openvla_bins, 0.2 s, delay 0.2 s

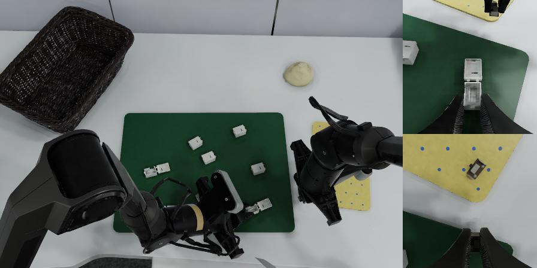R 205 119 876, 0 47 88, 33 83 -45, 10. L 87 154 890, 75 0 66, 40 79 -46, 15. Camera 866, -1 -50 -86

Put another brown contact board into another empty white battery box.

110 129 126 128 126 124 13 128 129 128 128 128 128 30
